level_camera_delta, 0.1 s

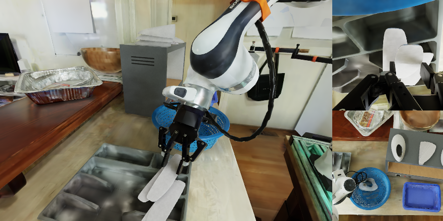R 27 320 314, -30 82 -49, 85 0 -53, 39. Camera 401, 2 44 90, 100 -4 0

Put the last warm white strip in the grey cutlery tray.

R481502503499502501490
